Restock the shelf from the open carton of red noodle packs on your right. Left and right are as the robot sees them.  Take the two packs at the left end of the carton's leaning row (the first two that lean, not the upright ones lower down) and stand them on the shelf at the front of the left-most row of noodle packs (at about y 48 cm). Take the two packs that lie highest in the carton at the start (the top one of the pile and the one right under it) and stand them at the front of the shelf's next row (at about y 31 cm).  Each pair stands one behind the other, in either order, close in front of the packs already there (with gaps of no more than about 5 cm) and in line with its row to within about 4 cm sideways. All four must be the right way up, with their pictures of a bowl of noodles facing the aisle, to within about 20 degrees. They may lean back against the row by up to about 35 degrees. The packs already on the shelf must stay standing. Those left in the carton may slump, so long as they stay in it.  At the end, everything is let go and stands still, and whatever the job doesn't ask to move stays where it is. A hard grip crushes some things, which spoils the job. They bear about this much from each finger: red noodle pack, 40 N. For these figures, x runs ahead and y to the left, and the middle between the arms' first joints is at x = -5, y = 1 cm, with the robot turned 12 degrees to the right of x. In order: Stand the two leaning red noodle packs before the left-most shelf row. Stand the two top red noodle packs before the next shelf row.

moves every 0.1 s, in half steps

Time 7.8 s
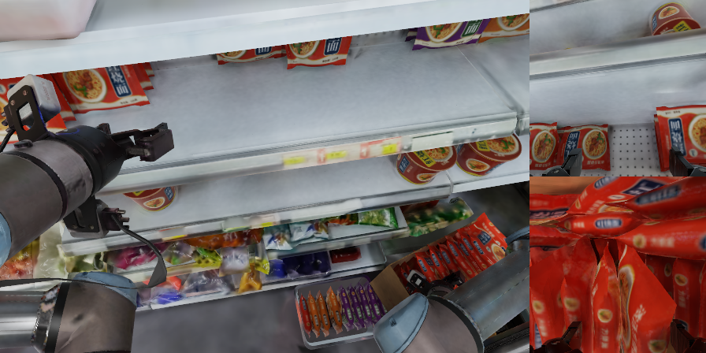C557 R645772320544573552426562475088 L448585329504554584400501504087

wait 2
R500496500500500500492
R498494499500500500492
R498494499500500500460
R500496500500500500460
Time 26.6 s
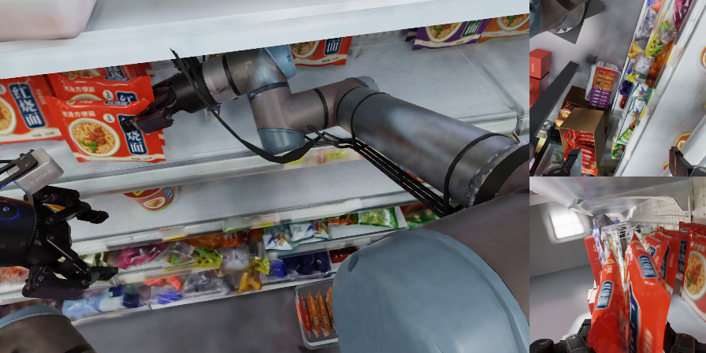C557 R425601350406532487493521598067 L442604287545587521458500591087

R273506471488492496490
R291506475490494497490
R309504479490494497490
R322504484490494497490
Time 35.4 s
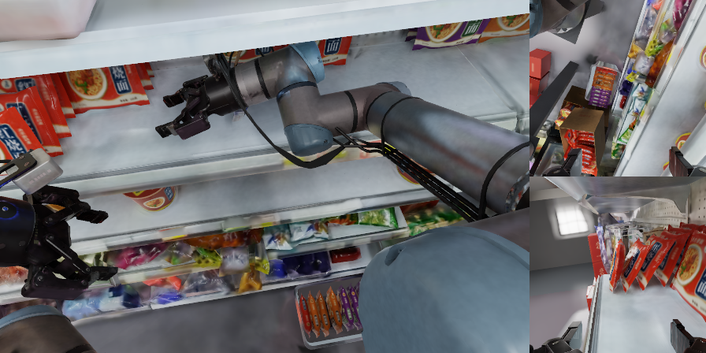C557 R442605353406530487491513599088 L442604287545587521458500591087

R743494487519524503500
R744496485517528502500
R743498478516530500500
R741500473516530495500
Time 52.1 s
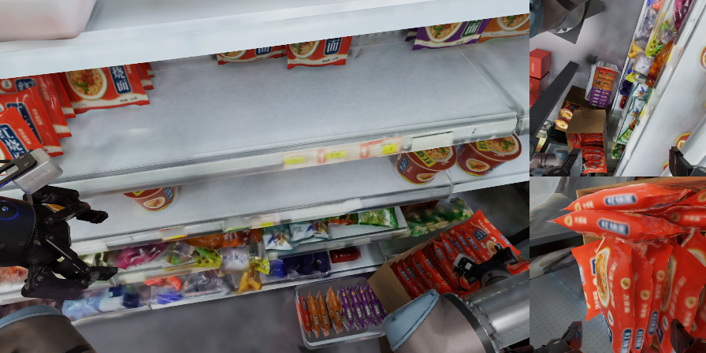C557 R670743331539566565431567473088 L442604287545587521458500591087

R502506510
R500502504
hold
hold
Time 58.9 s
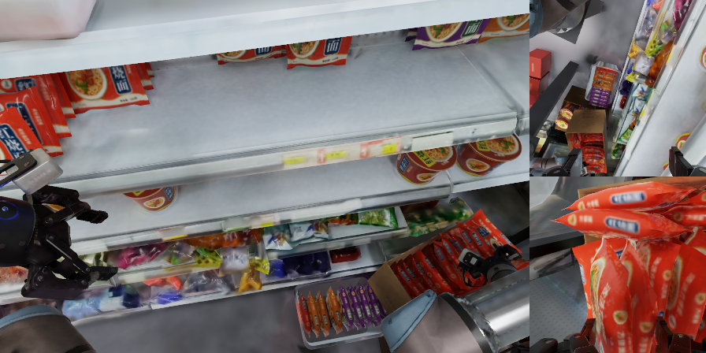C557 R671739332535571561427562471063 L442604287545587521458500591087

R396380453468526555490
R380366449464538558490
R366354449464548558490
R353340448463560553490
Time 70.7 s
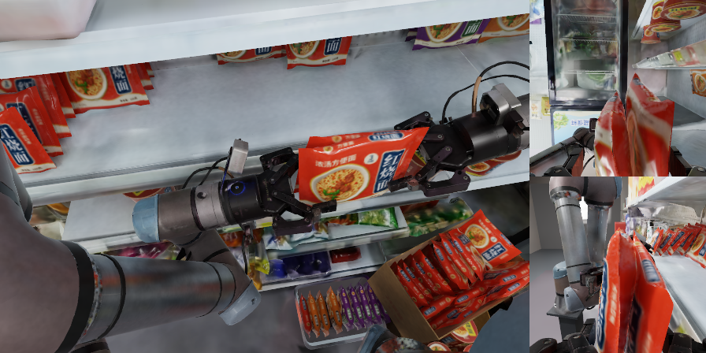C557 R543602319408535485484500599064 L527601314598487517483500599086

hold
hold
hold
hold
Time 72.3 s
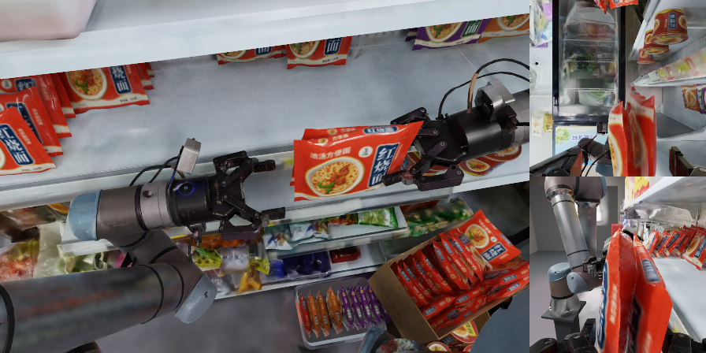C557 R540601323407534487486500599063 L505602311598503517483500598087

R380486640497524514490 L393502479489498558500
R352486654495524513490 L400502478489498558500
R321488647492520511490 L401502477488498557500
R301492639489514508490 L402502475488498557500
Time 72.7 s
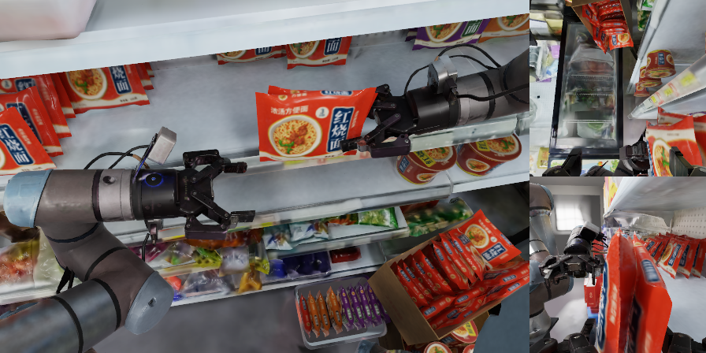C557 R524600340404529496496501600063 L493603310595527518481500598087

R285494626488508505490 L393500470486496560500
R275494615487504502490 L384500463485494562500
R269494605488500501490 L362500449484488568500
R266494599489498499490 L342502436482484572500
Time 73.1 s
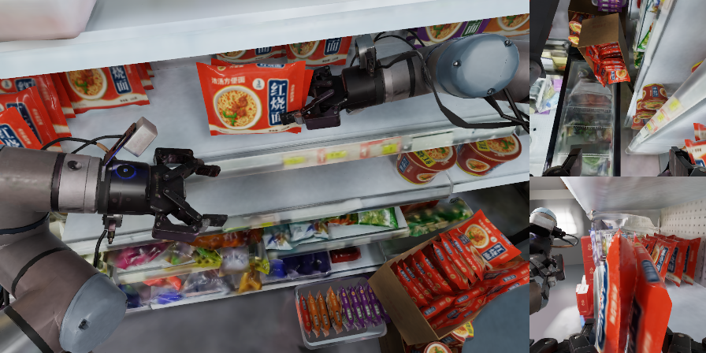C557 R499600355404528497499506600063 L481603307585549518479501598087

R261494590488494496490 L316504415480478576500
R260494585488490496490 L295506399476472578500
R260496576489488494490 L297508396478472575500
R260496571491486495490 L308508397479472568500
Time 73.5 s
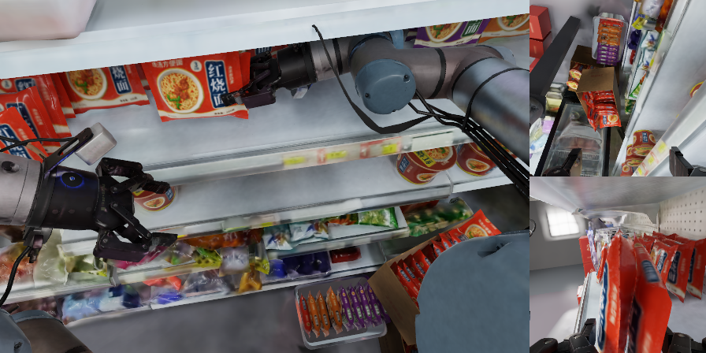C557 R474599365405530493497511599063 L464603299568571520470502595087

R275500556492488494490 L342506413484478555500
R290502544494488494490 L378504432487482541500
R306502528494490494490 L420502455493488526500
R317504516496490495490 L452500472496494516500
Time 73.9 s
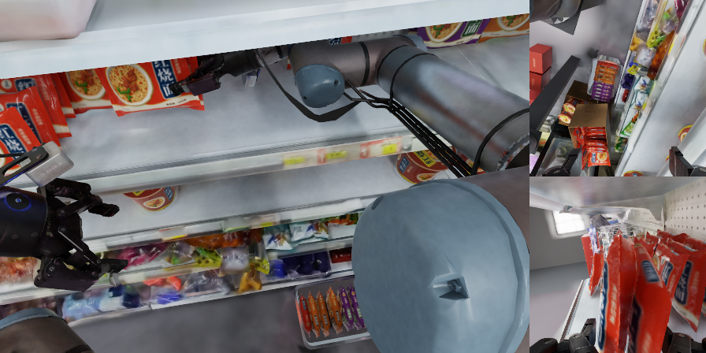C557 R445599373406532487491514599063 L445604289548586520460500592087

R325504504496492495490 L474500484498496508500
R329504497496492495490 L488500493
R352504493496494498490 L493500496
R375504492496496498490
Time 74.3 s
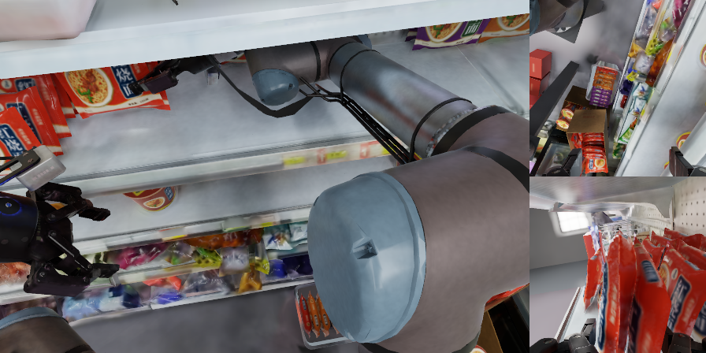C557 R426599373407534483488516598063 L442604288545587520459500591087

R412504494
R446504496
R470502497
R485502499
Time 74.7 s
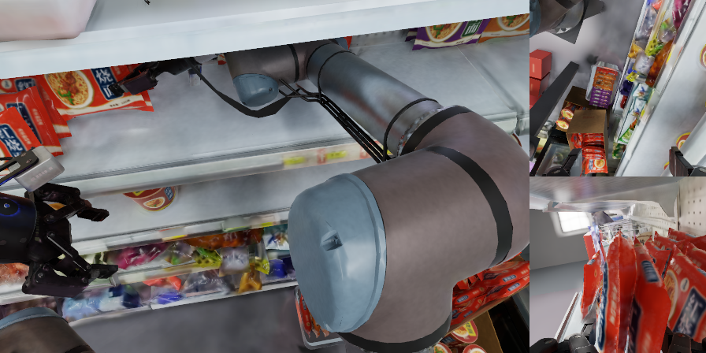C557 R418599372408534482488517598063 L442604288545587520459500591087

R492502498
R496502500
R496502498
hold
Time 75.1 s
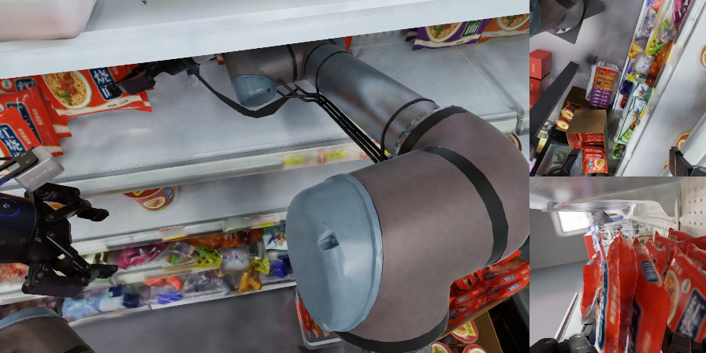C557 R417599372408534482488517598063 L442604288545587520459500591087

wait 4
R501502503
R498504504
R497504505
R497504505
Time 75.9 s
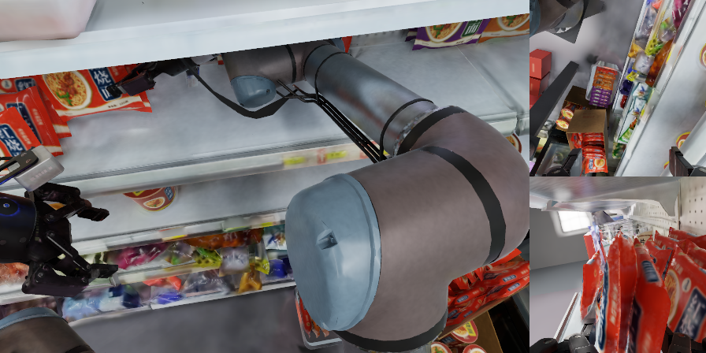C557 R416600372408534482488517598063 L442604288545587520459500591087

R496502507
R496502507
R494502506
R495502504
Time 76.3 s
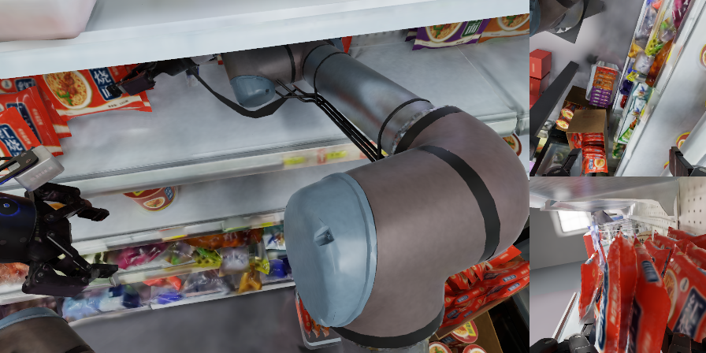C557 R416600373408534482488517598063 L442604288545587520459500591087

R495502504
R495502504
R497502505
R496502507
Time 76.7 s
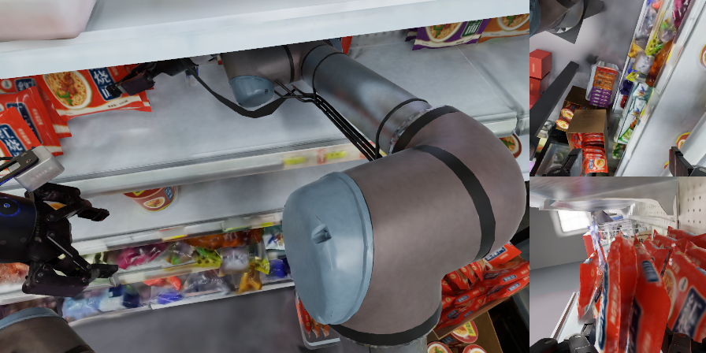C557 R416601374408534482488517598063 L442604288545587520459500591087

R494502506501498498490
R494504506
R494504506
R495504504
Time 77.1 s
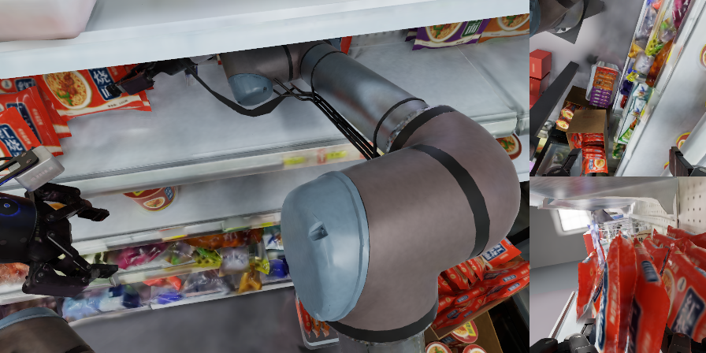C557 R415601374408534482487517598063 L442604288545587520459500591087

R495502504
R495502504
R495502504
R497504505
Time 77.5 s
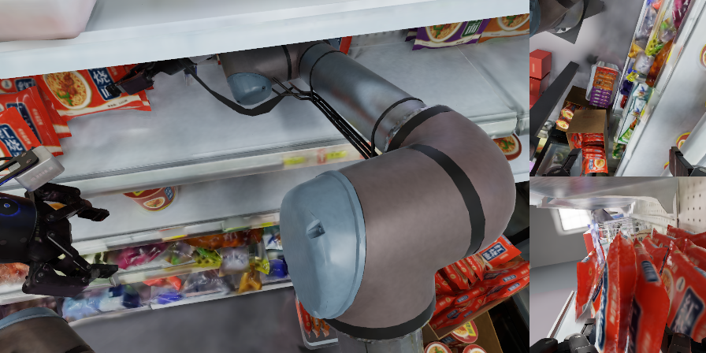C557 R414601375408535482487517598063 L442604288545587520459500591087

R497504505
R496504507
R494504506
R495502504
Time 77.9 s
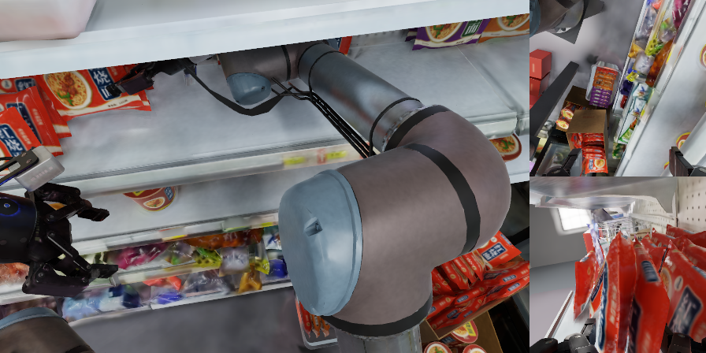C557 R414602375408535482487517598063 L442604288545587520459500591087

R496504503
R499504502
R499506502
R499506502
R499508502
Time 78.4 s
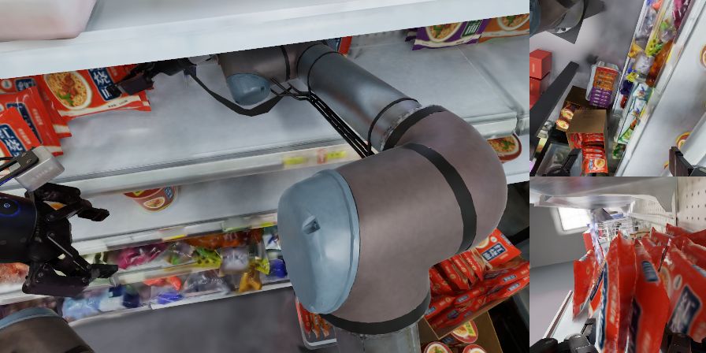C557 R414603376408535482487517598063 L442604288545587520459500591087

R500508500
R500508500
R500508500
R500508500
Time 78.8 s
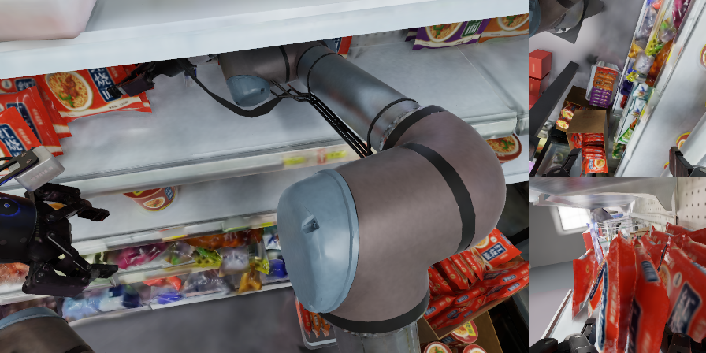C557 R414603376408535482487517598063 L442604288545587520459500591087

R500510500
R500510500
R500510500
R500510500
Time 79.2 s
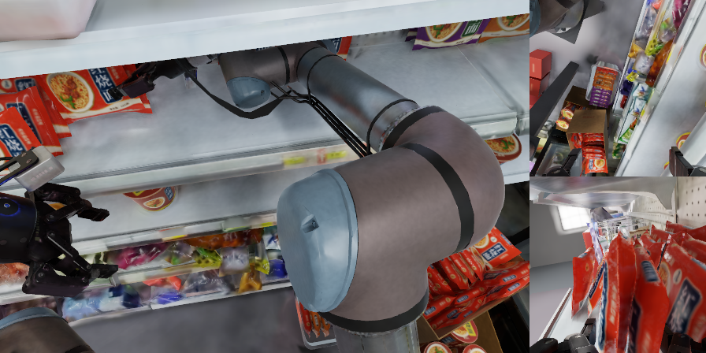C557 R414604376408535482487517598063 L442604288545587520459500591087

R500510500
R500508500
R500508500
R500508500
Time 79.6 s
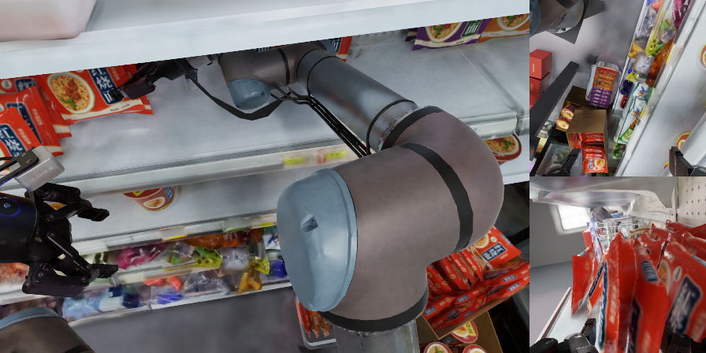C557 R414605376408535482487517598063 L442604288545587520459500591087

R500510500
R500500500
hold
hold
hold
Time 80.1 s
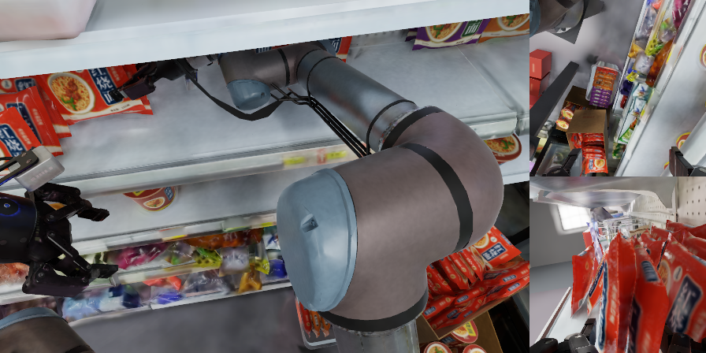C557 R414605376408534482487517598063 L442604288545587520459500591087

R500500500500500500514
R500500500500500500514
R500500500500500500514
R500500500500500500514
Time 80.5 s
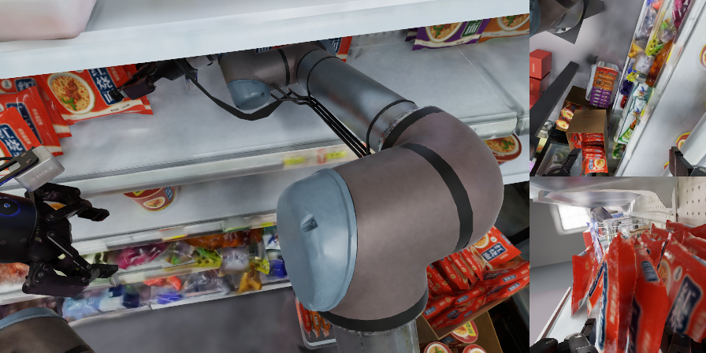C557 R414605376408534482487517598070 L442604288545587520459500591087

R500500500500500500514
hold
hold
hold
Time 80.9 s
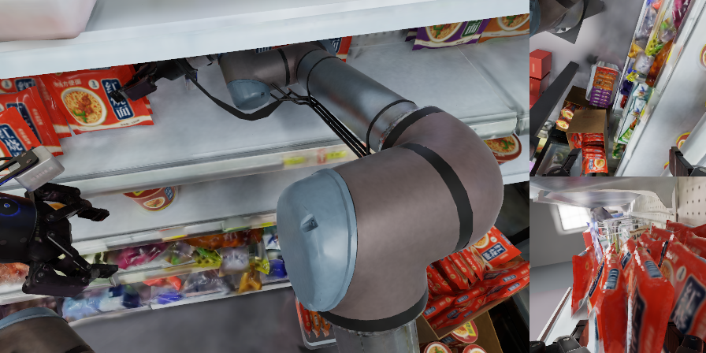C557 R414605376408535482487517598076 L442604288545587520459500591087

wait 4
R519500503
R536498505
R567496511
R590488514
R612488508502500501500
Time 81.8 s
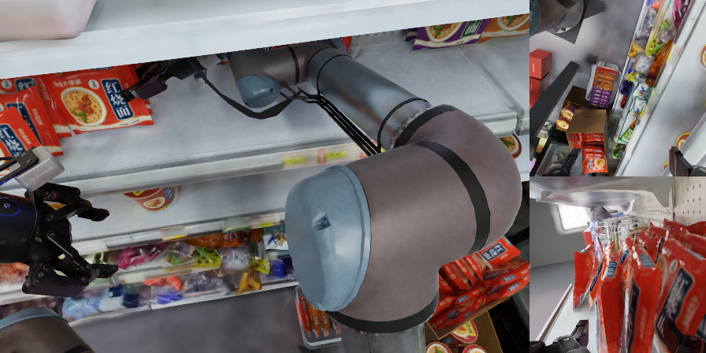C557 R420606377408535482487517598076 L442604288545587520459500591087

R625488499504500502500
R647488472509502505511
R662488448511504508511
R673488422511508508511
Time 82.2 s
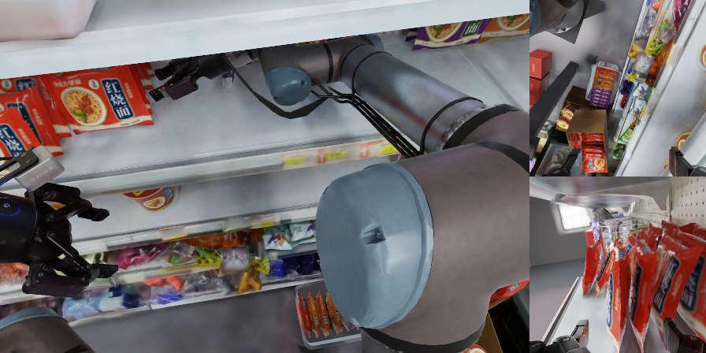C557 R437605375407534483487514598080 L442604288545587520459500591087

R681490404511510508511
R668490402510510507500
R657492402509510505500
R625494419507508504500
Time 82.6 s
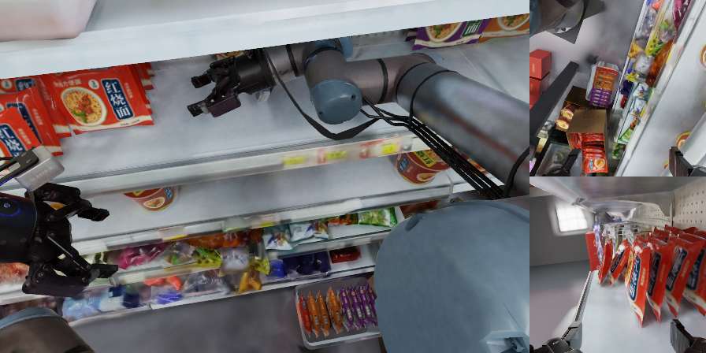C557 R457604364406532488491510599088 L442604288545587520459500591087

R598496435505506503500
R564496457
R539498473
R519498485
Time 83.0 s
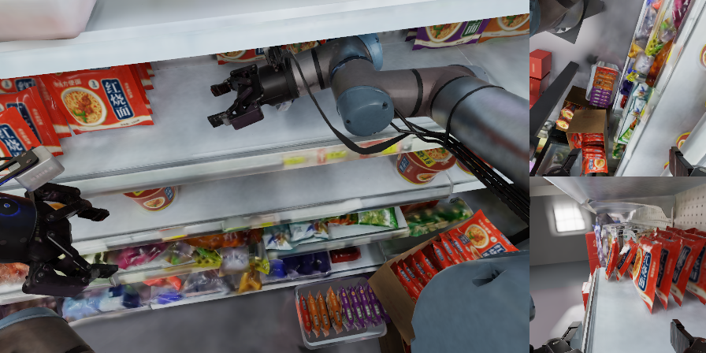C557 R467604358405531490493508599088 L442604288545587520459500591087

R509498491
R505496496
R502496496
R501496498
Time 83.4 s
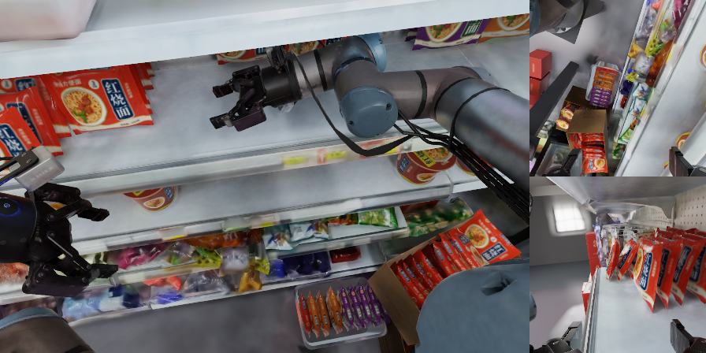C557 R467603357405531491493508599088 L442604288545587520459500591087

hold
hold
hold
hold
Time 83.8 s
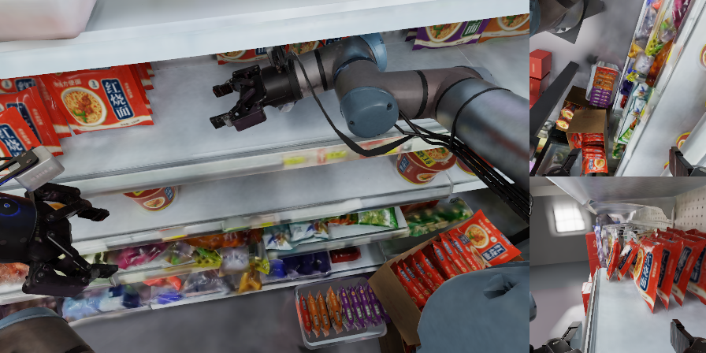C557 R468603357405531491493508599088 L442604288545587520459500591087

hold
hold
hold
hold
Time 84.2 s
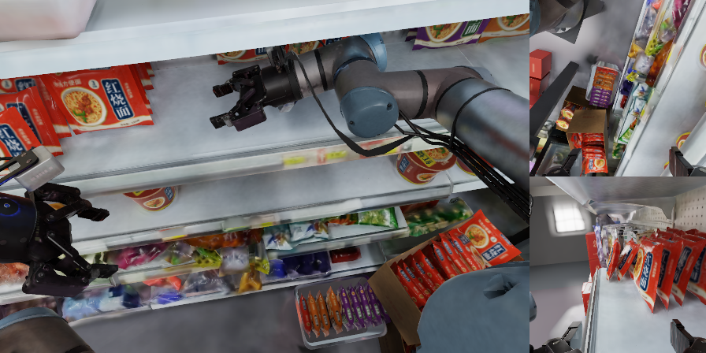C557 R468603357405531491493508599088 L442604288545587520459500591087

hold
hold
hold
hold
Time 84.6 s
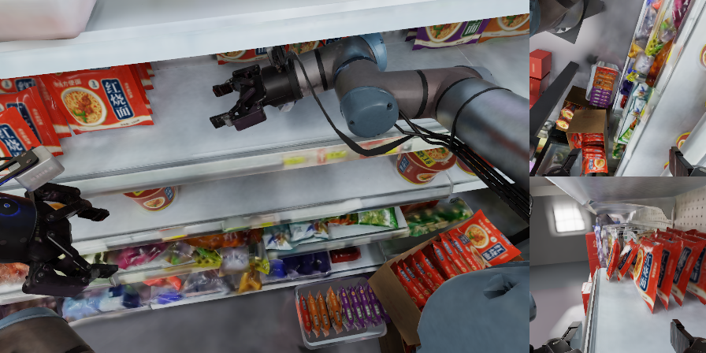C557 R468603357405531491493508599088 L442604288545587520459500591087

done
